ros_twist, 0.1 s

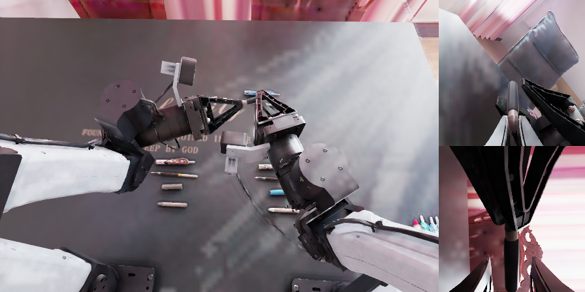R 323 -57 175, 93 37 -2, 2 1 100, 30. L 315 -8 177, 37 -93 -2, -61 -25 75, 9. Camera 59 -11 557, 41 6 -91, 7 -100 -3

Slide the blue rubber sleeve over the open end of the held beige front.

right_twist: {linear: {x: -0.044, y: 0.010, z: 0.004}, angular: {x: -0.04, y: 0.02, z: 0.30}}
right_gripper: {position: 0.032}
left_twist: {linear: {x: -0.037, y: 0.014, z: 0.009}, angular: {x: 0.08, y: -0.17, z: -0.06}}
left_gripper: {position: 0.000}
